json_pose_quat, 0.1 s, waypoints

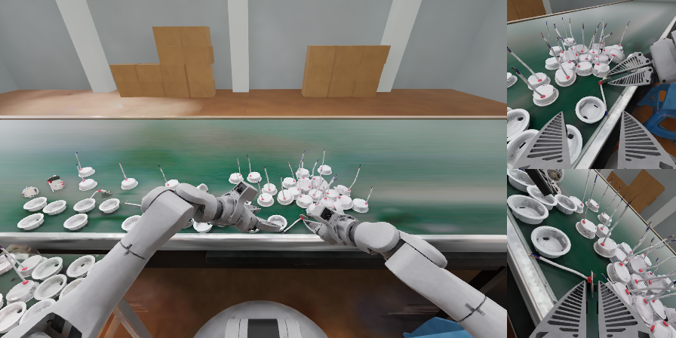R 433 -180 36, 76 29 -58, 62 -57 54, 18. L 391 -19 80, 47 -61 -64, -79 -61 0, 96. Base. Camera -118 24 617, 84 1 -54, 1 -100 0
{"right": {"position": [0.433, -0.180, 0.036], "rotation": [0.082, 0.762, 0.456, 0.452], "gripper": 0.018}, "left": {"position": [0.391, -0.019, 0.080], "rotation": [0.187, 0.814, -0.399, 0.379], "gripper": 0.096}, "base": [0.000, 0.000, 0.000]}

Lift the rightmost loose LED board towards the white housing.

{"right": {"position": [0.434, -0.181, 0.036], "rotation": [0.084, 0.764, 0.456, 0.449], "gripper": 0.003}, "left": {"rotation": [0.186, 0.815, -0.398, 0.378]}}
